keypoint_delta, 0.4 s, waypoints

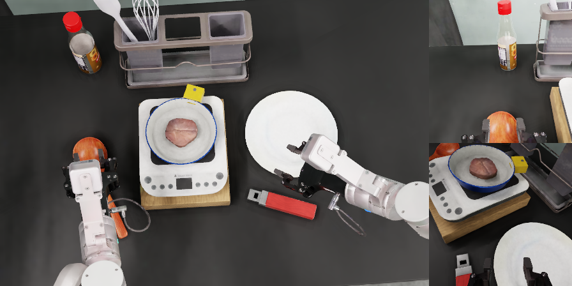R 130 943 302, -66 58 47, 48 -16 86, 41. L -216 946 306, -23 35 91, 97 8 22, 34. Camera 1028, 0 94 34, 100 0 0

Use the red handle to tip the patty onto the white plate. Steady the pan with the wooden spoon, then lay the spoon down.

R481499476510520434484539437 L542498470460524483475532466
